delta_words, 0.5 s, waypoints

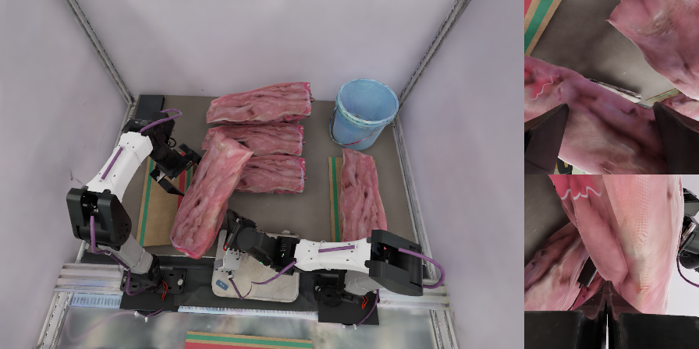R -100 808 292, -70 44 56, -57 -82 -6, 0. L -224 813 402, 29 96 -4, 66 -17 73, 91. Camera 968, 0 88 47, 100 0 0

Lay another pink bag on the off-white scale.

R right 39 up 42 near 56 tipaway 5 cw 19 open 1 L right 63 up 6 near 64 tipnear 6 cw 12 tipright 2 close 1
